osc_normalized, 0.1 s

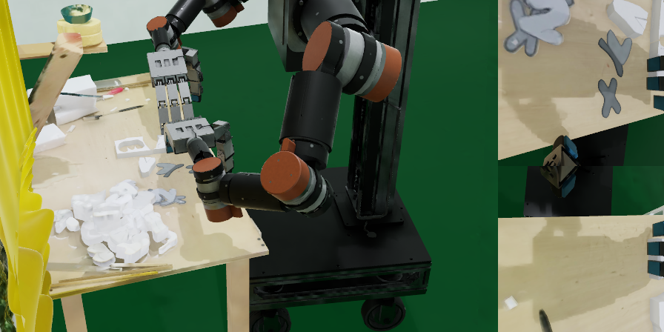R 402 -51 21, -10 -10 -99, -48 -86 13, 136, tips -101 -33 150, -163 -199 128, -129 -211 130, -101 -230 127. L 369 257 21, -9 8 -99, 62 -78 -12, 141, tips -105 35 147, -157 205 127, -122 213 131, -92 231 129. Base. Camera 478 1848 1107, -11 -82 -56, -99 13 0

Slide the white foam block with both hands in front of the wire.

[-0.008, -0.022, 0.000, 0.000, 0.000, 0.000, -0.99, 0.000, 0.000, 0.000, 0.000, 0.000, 0.000, 0.000, 0.000, 0.000, 0.000, 0.000, 0.000, -0.008, -0.022, -0.001, 0.000, 0.000, 0.000, -1.00, 0.000, 0.000, 0.000, 0.000, 0.000, 0.000, 0.000, 0.000, 0.000, 0.000, 0.000, 0.000, 0.000, 0.000, 0.000]
